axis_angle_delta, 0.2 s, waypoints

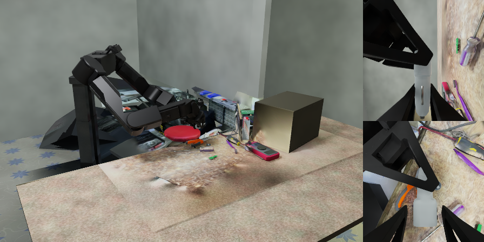R 560 -72 121, 30 42 -86, 86 -50 6, 48. L 585 -37 119, 35 -94 4, 6 -2 -100, 18. Camera 642 -1830 793, -9 93 -34, 100 10 0

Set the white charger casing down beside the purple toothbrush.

right position: 0.3 0.4 0.1; rotation: -0.89 -0.44 0.14 0.7; gripper: 4.8
left position: 0.0 0.0 0.0; rotation: 0.83 -0.49 -0.27 0.1; gripper: 1.2
